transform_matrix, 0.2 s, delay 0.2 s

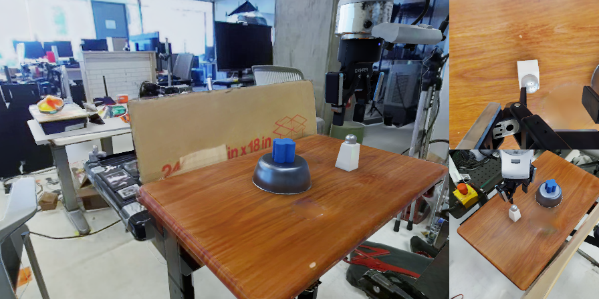R 551 -109 113, -2 2 -100, 11 99 2, 64. Camera 265 417 245, 76 -56 -34, -59 -81 0
matrix: -0.994 0.109 -0.015 0.551 0.109 0.994 0.020 -0.109 0.017 0.018 -1.000 0.113; gripper: 0.064

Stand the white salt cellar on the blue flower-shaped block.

matrix: -0.999 0.054 -0.001 0.552 0.054 0.999 -0.004 -0.129 0.001 -0.004 -1.000 0.100; gripper: 0.063
